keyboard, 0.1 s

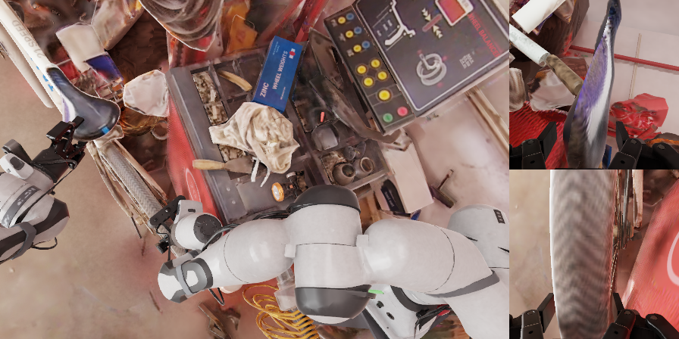R -8 1158 217, -24 96 13, 71 8 70, 66. L -263 958 464, 40 15 90, -13 -97 22, 68. Camera 929, 21 91 36, 98 -22 0

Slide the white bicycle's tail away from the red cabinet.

R> r1 x42 L> x42
